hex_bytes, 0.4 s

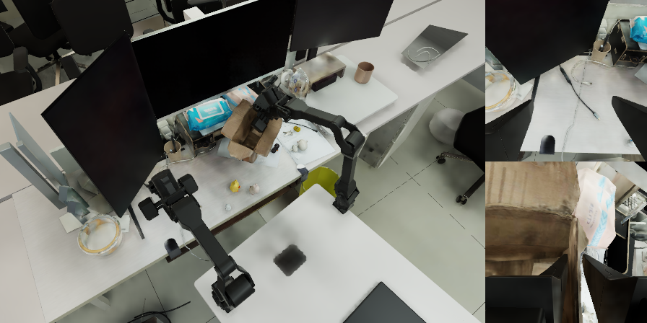R 80 1018 980, -40 68 62, 57 -35 75, 13. L -262 930 527, -45 66 60, 80 -2 61, 85. Camera 1230, 0 82 57, 100 0 0

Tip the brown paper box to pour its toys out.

7AF7808F981A7EC8B0FFF80080080080080080001E
